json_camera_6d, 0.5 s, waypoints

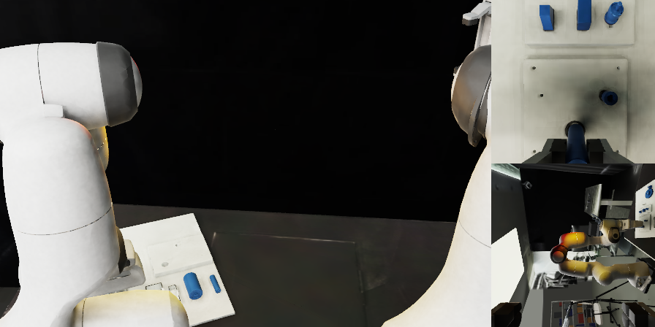R 370 -197 795, -92 29 -25, 10 82 57, 78. L -316 306 1041, 1 84 54, 94 -19 28, 15. Camera 880, 0 -84 -54
{"right": {"position": [0.370, -0.197, 0.795], "rotation": [-0.370, -0.501, 0.782, 0.098, 0.816, 0.570], "gripper": 0.078}, "left": {"position": [-0.316, 0.306, 1.041], "rotation": [-0.338, -0.503, 0.795, 0.941, -0.189, 0.281], "gripper": 0.015}}

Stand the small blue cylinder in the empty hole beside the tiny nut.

{"right": {"position": [0.370, -0.198, 0.795], "rotation": [-0.370, -0.502, 0.782, 0.099, 0.816, 0.570], "gripper": 0.078}, "left": {"position": [-0.317, 0.310, 1.044], "rotation": [-0.338, -0.503, 0.795, 0.941, -0.189, 0.281], "gripper": 0.000}}
